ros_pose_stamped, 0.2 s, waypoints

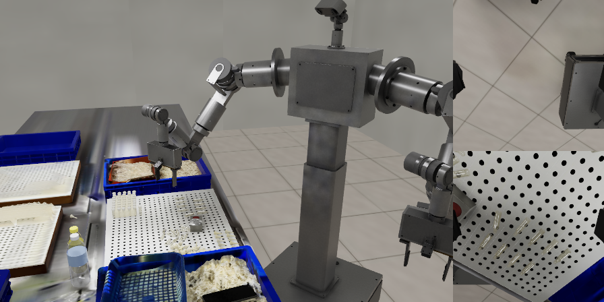R 475 -529 184, -1 0 -100, 0 -100 0, 96. L 467 526 195, -3 -2 -100, 0 -100 2, 96. Base. Head -35 48. Camera 1580 662 907, -74 -57 -34, -61 79 0
right_pose: {position: {x: 0.4749, y: -0.5286, z: 0.1837}, orientation: {x: -1.000, y: 0.002, z: 0.004, w: 0.001}}
right_gripper: {position: 0.0960}
left_pose: {position: {x: 0.4673, y: 0.5257, z: 0.1946}, orientation: {x: 1.000, y: 0.001, z: -0.016, w: 0.010}}
left_gripper: {position: 0.0960}
base: {forward: 0.0000, left: 0.0000, turn_left: 0.000}
head: {pan: -0.609, tilt: 0.839}

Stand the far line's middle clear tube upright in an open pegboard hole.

right_pose: {position: {x: 0.4731, y: -0.5298, z: 0.1808}, orientation: {x: -1.000, y: 0.013, z: 0.003, w: 0.001}}
right_gripper: {position: 0.0913}
left_pose: {position: {x: 0.4672, y: 0.5256, z: 0.1943}, orientation: {x: 1.000, y: 0.001, z: -0.015, w: 0.010}}
base: {forward: 0.0015, left: 0.0010, turn_left: 0.004}
head: {pan: -0.607, tilt: 0.837}
